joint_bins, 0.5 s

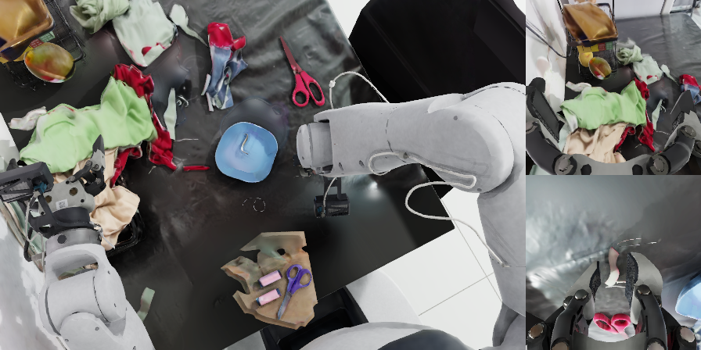R joints 27 -85 -71 -94 -71 -26 -7, 377 -152 16, 0 0 -100, 35 94 0, 27. L joints 71 -82 -92 -118 74 -5 -52, 557 238 320, 95 -16 -26, -16 -99 1, 121. Camera 302 11 1107, 9 -5 -99, -45 -89 0

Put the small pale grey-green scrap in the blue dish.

136 129 129 123 129 126 126 0 128 128 128 128 128 128 128 255
